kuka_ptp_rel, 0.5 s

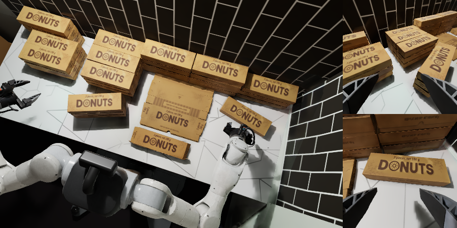R joints -102 -36 111 -99 58 59 -3, 440 -494 124, 63 -7 -77, -12 -99 -1, 80. L joints 145 -44 -171 -99 -31 29 -80, 256 511 284, 72 -39 -58, -48 -87 -2, 80. Camera 120 -238 1412, 21 7 -97, 33 -94 0

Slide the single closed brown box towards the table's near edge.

R: PTP_REL {A1 16.44, A2 0.41, A3 -16.24, A4 12.64, A5 3.69, A6 -2.31, A7 -7.45}
